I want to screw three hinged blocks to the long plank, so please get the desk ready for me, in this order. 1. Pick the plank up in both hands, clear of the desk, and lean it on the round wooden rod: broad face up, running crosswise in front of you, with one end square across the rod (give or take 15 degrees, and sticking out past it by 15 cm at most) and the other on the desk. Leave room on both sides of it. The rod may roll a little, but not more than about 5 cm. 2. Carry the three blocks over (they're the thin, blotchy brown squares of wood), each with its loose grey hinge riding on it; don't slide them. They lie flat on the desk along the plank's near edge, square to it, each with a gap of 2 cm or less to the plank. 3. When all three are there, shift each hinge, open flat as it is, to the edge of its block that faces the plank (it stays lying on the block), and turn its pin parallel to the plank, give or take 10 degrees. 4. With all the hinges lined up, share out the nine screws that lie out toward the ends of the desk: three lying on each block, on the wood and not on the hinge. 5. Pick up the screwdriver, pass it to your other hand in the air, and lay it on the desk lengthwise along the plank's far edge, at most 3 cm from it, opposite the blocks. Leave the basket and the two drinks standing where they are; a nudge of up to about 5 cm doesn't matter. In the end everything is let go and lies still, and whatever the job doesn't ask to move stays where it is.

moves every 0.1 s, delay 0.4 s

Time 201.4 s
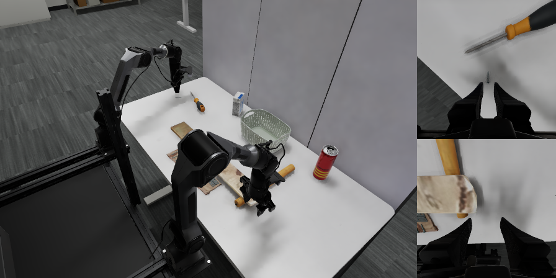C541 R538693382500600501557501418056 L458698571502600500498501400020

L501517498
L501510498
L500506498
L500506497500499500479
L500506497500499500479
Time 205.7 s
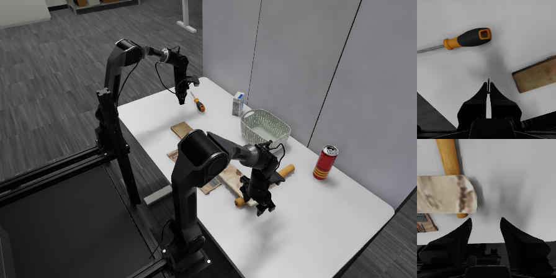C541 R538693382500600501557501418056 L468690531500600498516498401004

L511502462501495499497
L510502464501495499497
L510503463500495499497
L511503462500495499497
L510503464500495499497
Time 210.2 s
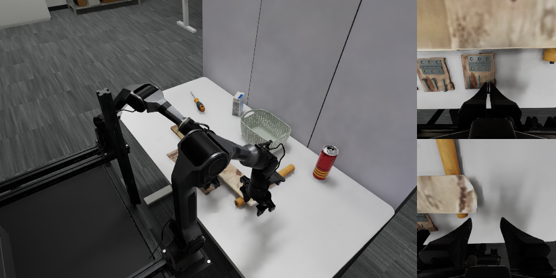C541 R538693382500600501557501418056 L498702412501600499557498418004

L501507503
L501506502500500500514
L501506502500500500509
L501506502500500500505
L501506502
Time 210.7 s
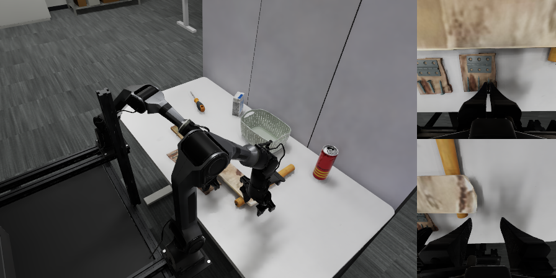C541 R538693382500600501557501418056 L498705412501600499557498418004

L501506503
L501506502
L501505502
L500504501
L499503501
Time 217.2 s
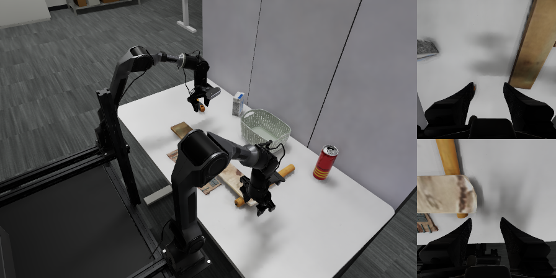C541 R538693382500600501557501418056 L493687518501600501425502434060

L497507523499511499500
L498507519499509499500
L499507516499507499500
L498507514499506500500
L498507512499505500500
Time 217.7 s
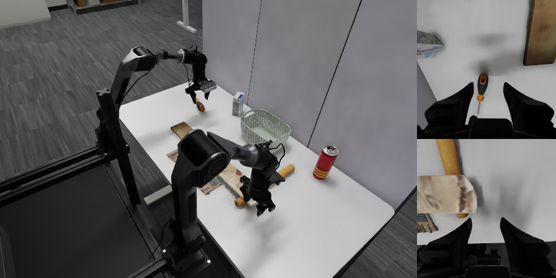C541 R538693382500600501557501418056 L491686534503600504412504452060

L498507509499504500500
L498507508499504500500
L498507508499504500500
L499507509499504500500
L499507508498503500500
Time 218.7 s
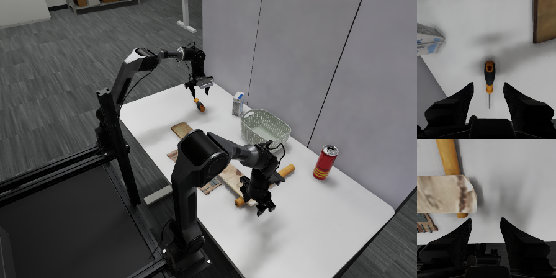C541 R538693382500600501557501418056 L491686544506600506406508466060

L498506499
L498505499
L499503499
L499502499
hold
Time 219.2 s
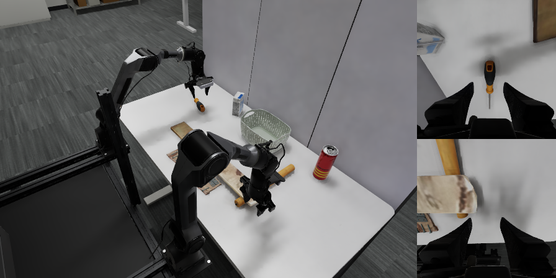C541 R538693382500600501557501418056 L491687544506600505406507466060

hold
L499510500499500501500
L500519500499500502500
L500532501497499504500
L500540502497499505500
L502534503498500503500
L504524505
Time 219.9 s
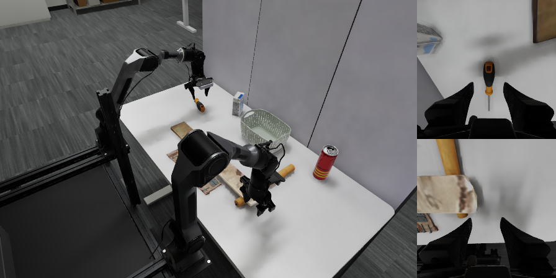C541 R538693382500600501557501418056 L490689544505600503406506466060

L505517506502500499500
L505514506
L503515504
L502508503
L501501503
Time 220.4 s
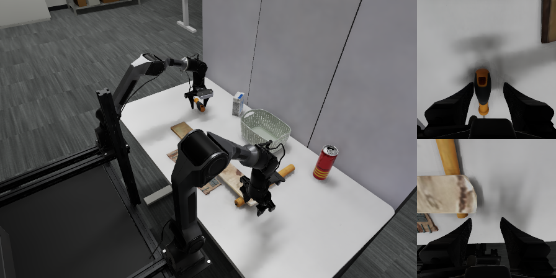C541 R538693382500600501557501418056 L489703542498600497406497466060

L501498503501500499460
L501498502501500499460
L501498502501500499469
L501498502501499499482
L501498502501499499482
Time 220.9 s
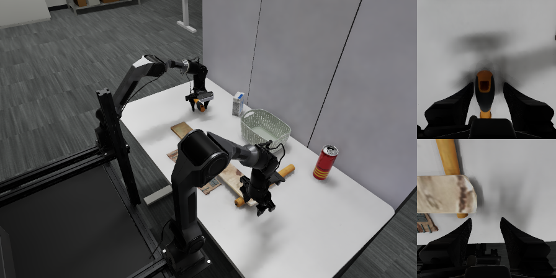C541 R538693382500600501557501418056 L489707543499600498406498466053

L502498502501500499482
L502492502
L502487501
L502473500502500498490
L503459499502500498490
L504449499504500495490
L504448498505500494490
L504462499505500495490
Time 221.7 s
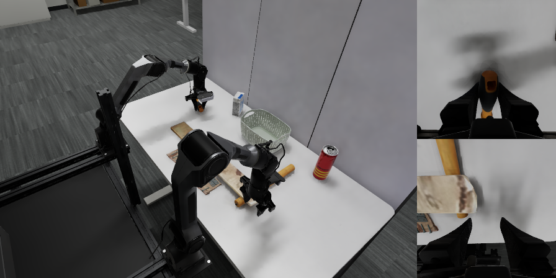C541 R538693382500600501557501418056 L489707543499600498406498466033

L502479498502499497490
L500492498
L500496498
L500495498
L501495498
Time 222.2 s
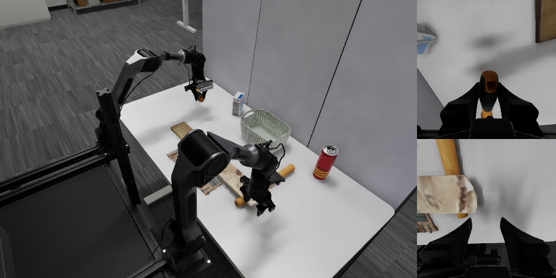C541 R538693382500600501557501418056 L490691544505600503406506466033

L501495498
L501495499
L501496499
L502498499
hold
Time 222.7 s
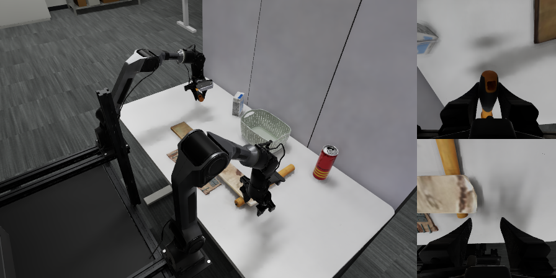C541 R538693382500600501557501418056 L490691543504600503406505465033

hold
hold
hold
hold
R499497503501498501480 L500499499500497500490
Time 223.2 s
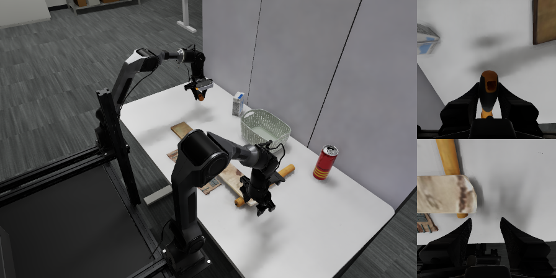C541 R538693382500600501557501418056 L490690543505600503407505465033

R498494506502495501480 L500499497500495500490
R495485514505488502490 L501497492499488500490
R492477521507483503500 L501496489499482500490
R489470526509479503500 L500496486498478500490
R488468529510477502500 L499496485498476500490
R487468529511476502500 L499496485498476500490
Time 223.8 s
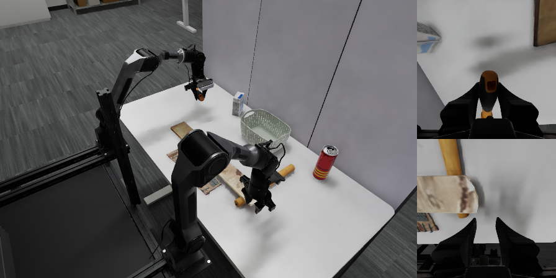C541 R538692383499600502559502420037 L491689542505600503408506461033

R486468529511476502500 L499496485498475500490
R485473532512476501500 L499496485498475500490
R484478535512476501500 L499496485498475500490
R482486540512476500500 L498496485498476500490
R481491542512477499500 L499496486498476500490
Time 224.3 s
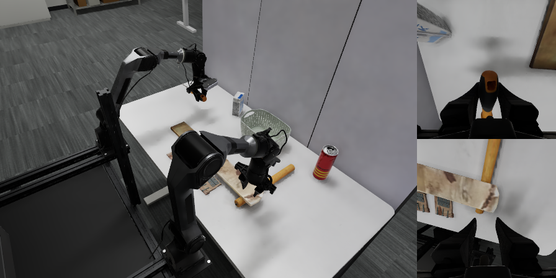C541 R535682393494599513579513440037 L492687537505600502424506435033

R486497531509484500500 L498498490499483500490
R487498532509484499500 L499498490499483500490
R488498537511483498500 L499497489499482500490
R491498531509486498500 L499498492499485500490
R490498534510486497500 L499498491499484500490
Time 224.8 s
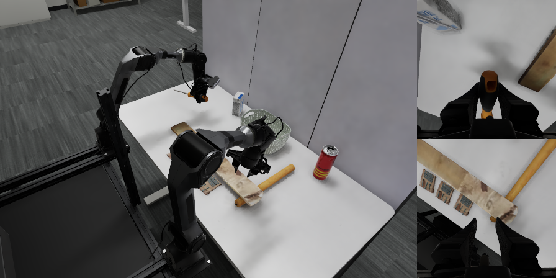C541 R528675406487596525593521469037 L492685531506600502451504413033

R488498538512484497500 L499499489499481500490
R491498531510487497500 L499500491499485500490
R490497534511486496500 L499501490499484501490
R488497538512484496500 L500501489499482501490
R490497531510487496500 L499501491499485501490
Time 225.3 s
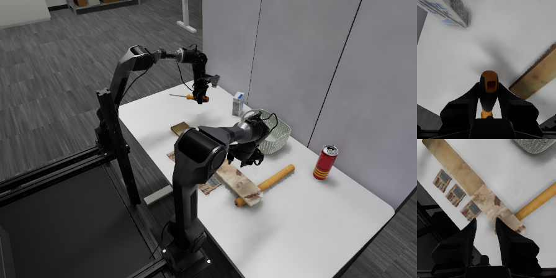C541 R523675418482593532597522491037 L492683527506600501472503404033

R489497534511486496500 L499501490499484501490
R488496538513485495500 L498501489499482501490
R490497531511488496500 L498502491499485501490
R489496533512487495500 L499502490499484501490
R487496538513485495500 L499502489499481501490
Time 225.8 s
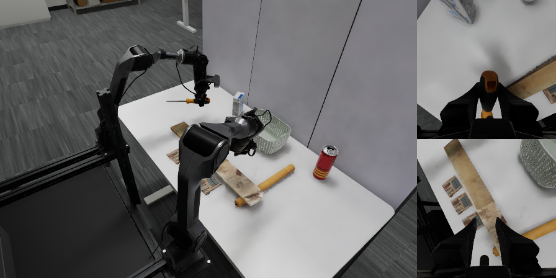C541 R519675430478589540597519513037 L493683522506600501495501400033

R490496532511488495500 L499501491499485501490
R489496531511489495500 L499501490499484501490
R489496533512488495500 L499501488499481501490
R492497526509491496500 L499502485499477501490
R495497516506495497500 L500502484499476501490
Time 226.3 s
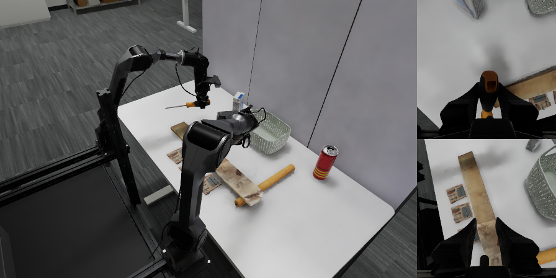C541 R514675442474584548594510533037 L493683517505600500519499402033

R499497508503498498500 L500502485499475501490
R500497505 L500501485499475501490
R500497505 L500501485499475501490
R500497505 L500501485499475501490
R499498504 L500502485500475501490
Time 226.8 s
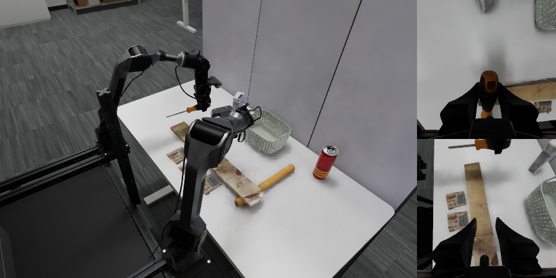C541 R511675450471580553589503545037 L494683511504600499546498411033

R499499502 L500502485500475501490
L500502485500475501490
L500501485500476501490
L501501486500476501490
L501501486500476501490
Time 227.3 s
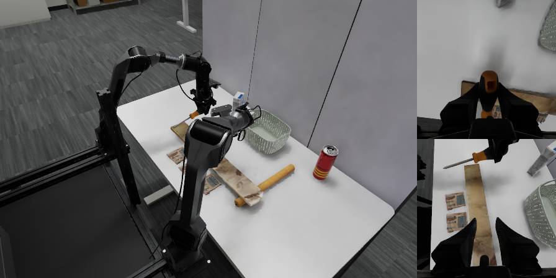C541 R511675452472579554589501545037 L494683504503600499574497433033

L500502486500475501490
L499502485500475501490
L499502485500475501490
L500502486500475500490
L501502486501475500490
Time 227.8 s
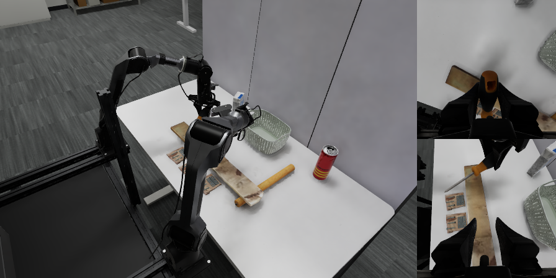C541 R511675452472579554589501545037 L495683496502600499593498462033

L501502486501475500490
L501501486501476500490
L501501487501476500490
L501501493501484500490
L501502494501486500490
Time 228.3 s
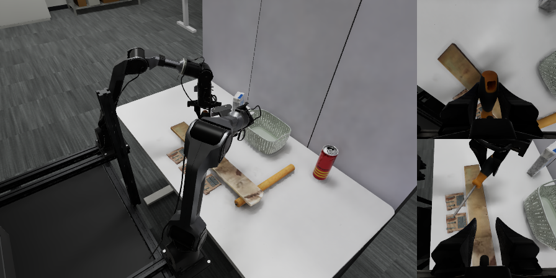C541 R511675452472579554589501545037 L495683489501600499600499497033

L501502495502487500490
L502502494502486499490
L502502496502490499490
L501502497501490499490
L501502497501489500490
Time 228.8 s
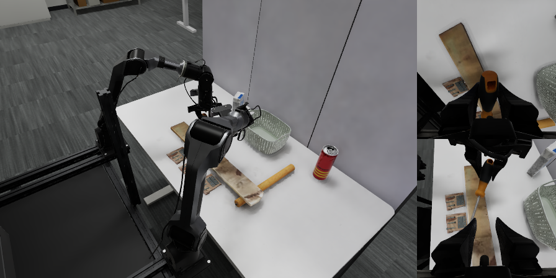C541 R511675452472579554589501545037 L496683483501600499597500524033

L501502496501488500490
L501502497502492500490
L502502500502496499490
L502502503
L502502504
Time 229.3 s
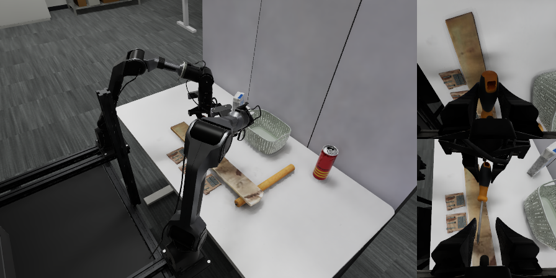C541 R511675452472579554589501545037 L496683480500600499591500541033

L501502504
L501502504
L501502503
L500502502
hold
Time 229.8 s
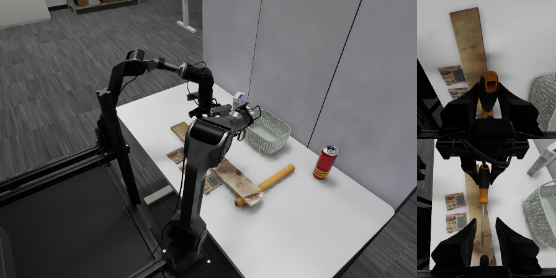C541 R511675452472579554589501545037 L496683478500600499589500546033

hold
hold
hold
R498505504
R495510507
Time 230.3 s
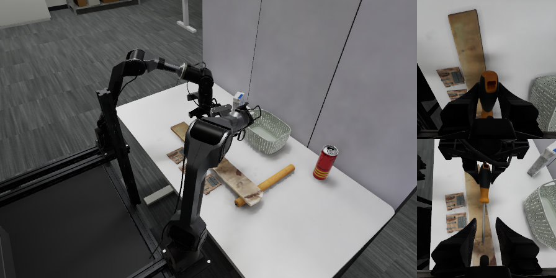C541 R511675452472579554589501545037 L496683479501600501589499546033

R493515510
R492516510
R493515508
R494512507
R497509505
R497508504
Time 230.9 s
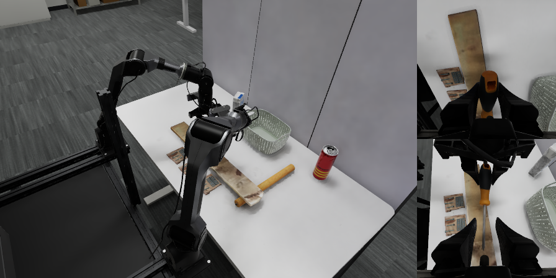C541 R510677454472579554589500545037 L496683479500600501589499545033

R497508504
R497508505
R497509505
R497507504
R499504503
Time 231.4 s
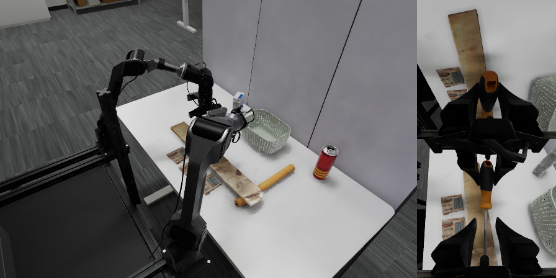C541 R507681456472579554589500545037 L496683479500600501589499545033

R500502502
hold
hold
R500501501500500500464
R500500500500500500464
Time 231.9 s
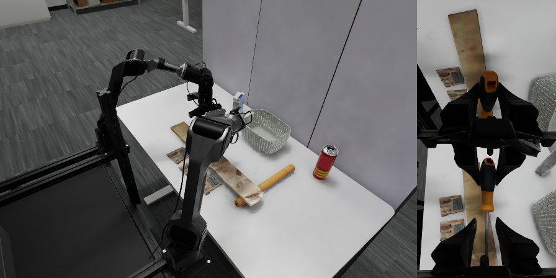C541 R506684458472579554589501545037 L496683479500600501589499545033

R500499500500500500478
R500499500500500500495
R500499500500500500495
R500499500500500501495
hold
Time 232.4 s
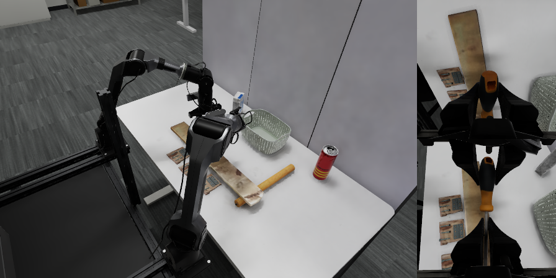C541 R506684458472579554589501545006 L496683479500600501589499545033

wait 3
L501499500500500500529
L501499500500500500529
L500499500500500500521
R500498500
R500498501 L501493500500500498500
R500498501 L501486500
L497474502500500494500
